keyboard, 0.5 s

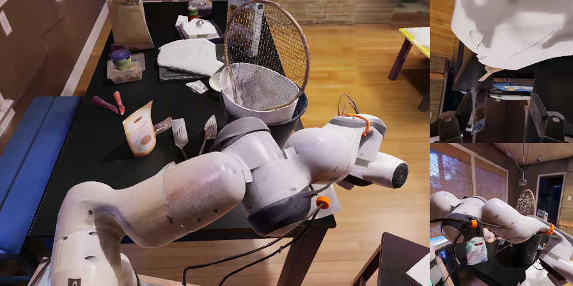R 356 819 785, -34 53 78, -90 5 -43, 65. Camera 903, 0 71 70, 100 0 0

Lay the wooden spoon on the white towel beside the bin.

> a14 f18 w43 i1 j2 x1
